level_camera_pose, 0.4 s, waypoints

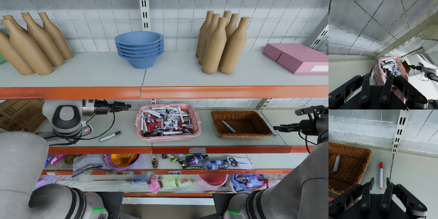R 654 559 405, -13 80 58, 98 0 21, 46. L -219 494 505, 80 42 42, 58 -73 -37, 47. Camera 622, 0 71 70, 100 1 0
R663640351487580558598500521046 L445624376580542542558427463047

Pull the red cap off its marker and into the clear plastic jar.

R662652357486580558597500523046 L445624376580542542558427463046
